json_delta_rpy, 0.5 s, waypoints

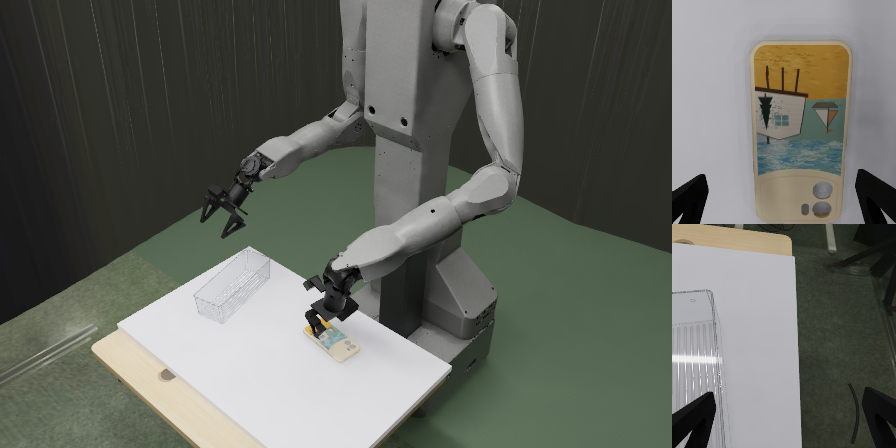R 592 -276 184, 77 -7 -64, 2 -99 13, 89. L 582 180 71, -1 -21 -98, -99 11 -1, 89. Base. Camera 1543 1090 1305, -61 -56 -56, -68 74 0

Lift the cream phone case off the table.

{"right": {"rotation": {"roll": 0.0, "pitch": 0.0, "yaw": -0.1}}, "left": {"position": {"x": 0.0, "y": -0.8, "z": -12.7}, "grip": 1.00}, "base": {"forward": -0.2, "left": 0.0, "turn_left": 0.0}}
